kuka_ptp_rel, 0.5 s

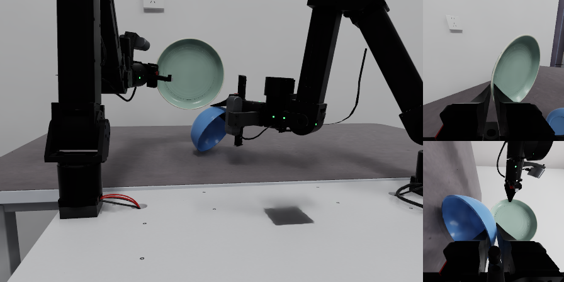R joints 47 119 37 86 1 -91, 333 43 123, 70 71 5, -4 -3 100, 9. L joints -6 98 37 66 25 6, 444 192 210, 87 -50 7, -48 -86 -14, 6. Camera -495 183 196, 97 -15 -19, -16 -99 1

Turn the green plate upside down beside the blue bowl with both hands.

R: PTP_REL {A1 0.52, A2 -7.31, A3 -2.18, A4 -12.64, A5 0.99, A6 0.36}
R: GRIP(49.0)
L: PTP_REL {A1 0.01, A2 0.06, A3 0.08, A4 0.00, A5 0.06, A6 0.00}
L: GRIP(0.0)
